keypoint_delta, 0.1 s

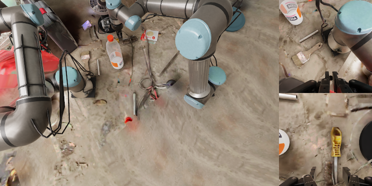R -126 878 645, -2 99 10, -23 -10 97, 56. L -500 725 442, 23 97 -11, -41 -1 -91, 10. Camera 991, 1 97 26, 100 -1 0

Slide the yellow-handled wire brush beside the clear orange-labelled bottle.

R425543521586480493578496501 L436498408489505521484503502
